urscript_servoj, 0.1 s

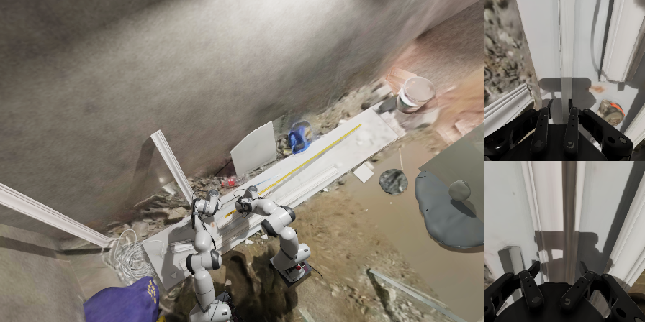R joints -10 25 11 -131 27 152 63, 514 -259 20, -2 28 -96, -100 -3 2, 88. L joints -24 54 -10 -70 28 110 49, 643 13 61, 0 35 -94, -100 5 2, 36. Camera 0 -1 2371, 34 -19 -92, -55 -84 -3
servoj([-0.1695, 0.4383, 0.1871, -2.2877, 0.4683, 2.6538, 1.1073]) # right
rq_move(0) # right
servoj([-0.4208, 0.9356, -0.1737, -1.2223, 0.4805, 1.9150, 0.8580]) # left
rq_move(150) # left

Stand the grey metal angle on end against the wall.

servoj([-0.1655, 0.4694, 0.1922, -2.2795, 0.4716, 2.6897, 1.0995]) # right
servoj([-0.4061, 0.9171, -0.1735, -1.2898, 0.4852, 1.9888, 0.8392]) # left
